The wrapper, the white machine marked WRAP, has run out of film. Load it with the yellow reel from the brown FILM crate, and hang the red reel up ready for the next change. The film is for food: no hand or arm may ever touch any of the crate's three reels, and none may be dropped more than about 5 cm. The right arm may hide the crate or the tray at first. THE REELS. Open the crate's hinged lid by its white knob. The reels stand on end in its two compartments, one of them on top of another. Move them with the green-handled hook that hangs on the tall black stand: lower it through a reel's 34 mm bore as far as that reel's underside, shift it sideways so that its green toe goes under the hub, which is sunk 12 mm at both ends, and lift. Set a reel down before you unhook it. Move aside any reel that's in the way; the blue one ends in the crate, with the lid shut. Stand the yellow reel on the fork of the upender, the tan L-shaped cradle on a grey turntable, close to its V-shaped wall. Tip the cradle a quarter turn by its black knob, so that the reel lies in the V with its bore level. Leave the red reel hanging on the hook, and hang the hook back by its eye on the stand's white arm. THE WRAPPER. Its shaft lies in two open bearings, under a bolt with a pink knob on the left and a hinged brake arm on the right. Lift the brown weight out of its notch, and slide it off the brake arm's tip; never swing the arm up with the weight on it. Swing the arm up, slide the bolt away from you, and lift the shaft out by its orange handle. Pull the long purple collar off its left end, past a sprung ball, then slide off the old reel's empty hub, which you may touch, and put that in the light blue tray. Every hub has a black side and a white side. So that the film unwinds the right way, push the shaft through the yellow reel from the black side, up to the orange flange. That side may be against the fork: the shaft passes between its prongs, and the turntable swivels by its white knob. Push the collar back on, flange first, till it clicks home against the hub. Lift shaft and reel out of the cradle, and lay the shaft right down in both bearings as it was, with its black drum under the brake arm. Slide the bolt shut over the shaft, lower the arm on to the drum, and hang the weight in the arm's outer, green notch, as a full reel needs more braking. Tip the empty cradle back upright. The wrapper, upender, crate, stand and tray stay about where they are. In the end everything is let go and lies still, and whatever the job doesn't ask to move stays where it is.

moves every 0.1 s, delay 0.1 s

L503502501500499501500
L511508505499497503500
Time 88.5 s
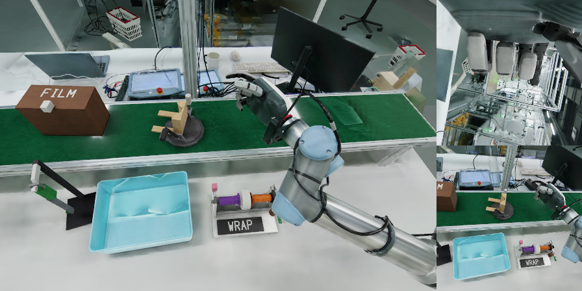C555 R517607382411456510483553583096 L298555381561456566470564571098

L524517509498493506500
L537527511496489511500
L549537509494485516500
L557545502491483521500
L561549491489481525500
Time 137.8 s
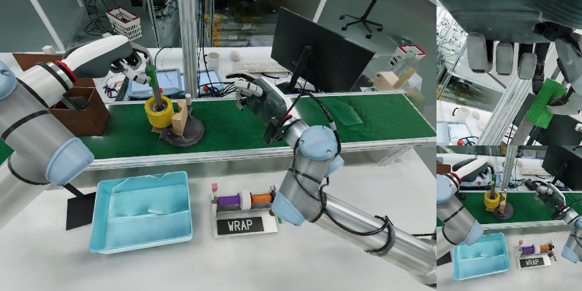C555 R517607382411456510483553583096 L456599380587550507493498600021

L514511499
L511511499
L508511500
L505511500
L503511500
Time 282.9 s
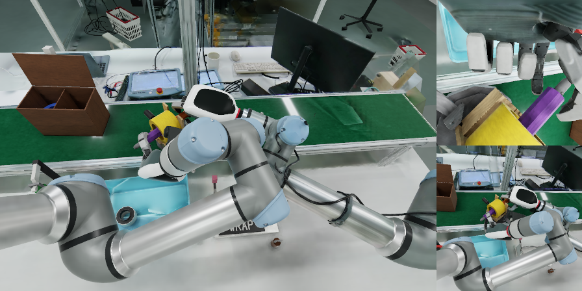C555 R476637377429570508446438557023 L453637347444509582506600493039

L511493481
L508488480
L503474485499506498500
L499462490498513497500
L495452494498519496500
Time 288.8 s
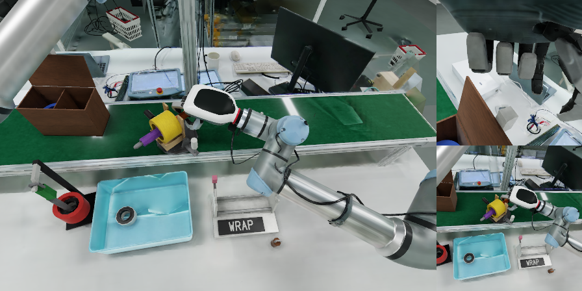C555 R476637377429570508446438557023 L380589415541581542409538516040

L490500501
L493501500
L495501500
L496501500
L497501500
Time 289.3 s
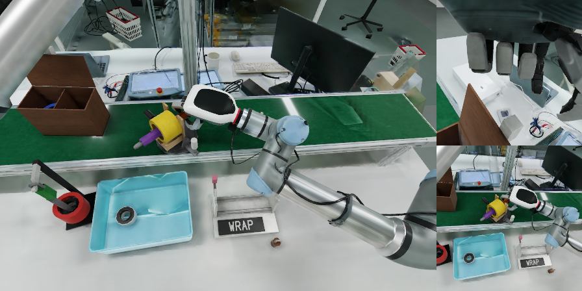C555 R476637377429570508446438557023 L377589415540582541408536516040

L498501500
hold
hold
hold
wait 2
L501505499500500500465
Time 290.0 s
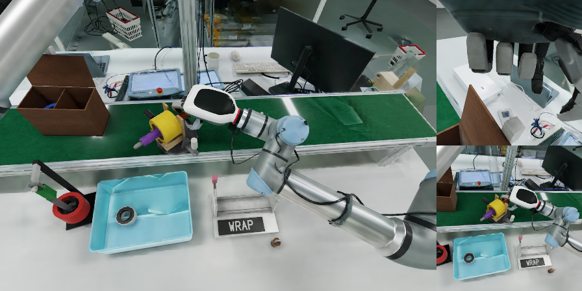C555 R476637377429570508446438557023 L376589415539582541408536516040

L501511498500500499465
L501517497500500499481
L502516497500501499509
L502513498500501499505
L502508499500501500505
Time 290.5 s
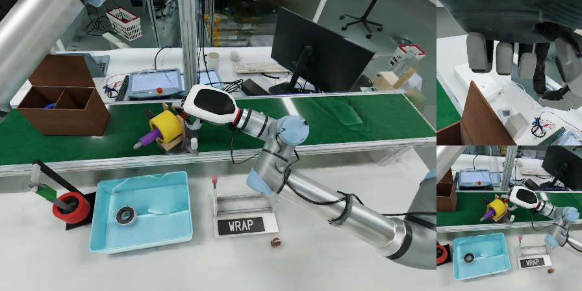C555 R476637377429570508446438557023 L376592414540582541408536516000

L502511498500500500505
L503515497500500500505
L503519496500500500505
L503523496499500500505
L502524495499500500505
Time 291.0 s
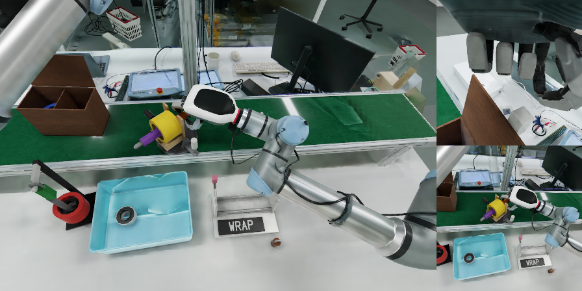C555 R476637377429570508446438557023 L376596414540582541408536516001

L502521494499500500505
L502518493500501500505
L503512491500501500505
L503507489500501500505
L503501486504500500505
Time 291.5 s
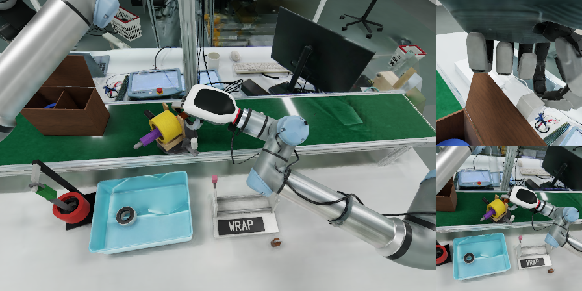C555 R476637377429570508446438557023 L376601412540582541408536516001

L503497482508500500505
L502494480512500500505
L502495483511500500500
L502494482513500500500
L502494481514500501500
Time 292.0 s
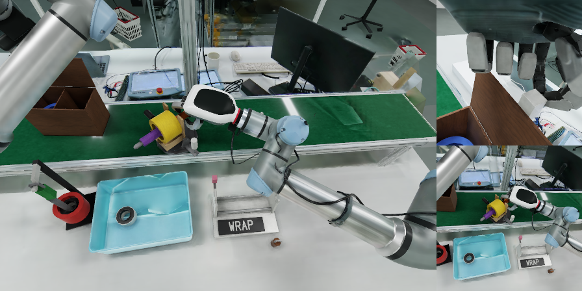C555 R476637377429570508446438557023 L376600407540579547408535519001

L503494479516500501500
L503495483513500501500
L503496482514498502500
L502497480515497504500
L502497478516496505500
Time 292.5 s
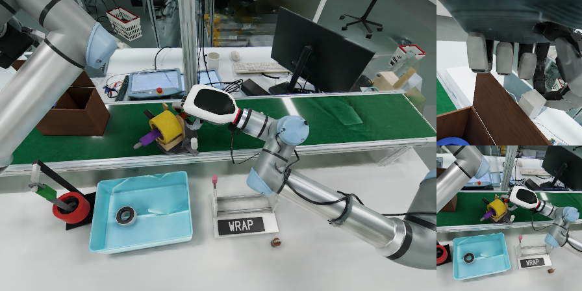C555 R476637377429570508446438557023 L376598402538572559408530523001

L502498482513496504500
L502499481514496504500
L502499480515495505500
L502500478516495505500
L502500482513496504500
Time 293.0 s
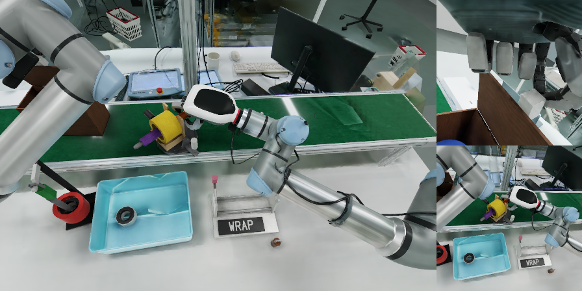C555 R476637377429570508446438557023 L376598397532563571405522523001

L502501481514495504500
L502502480515495504500
L502503478517494505500
L502502482513495504500
L503503482513495504500
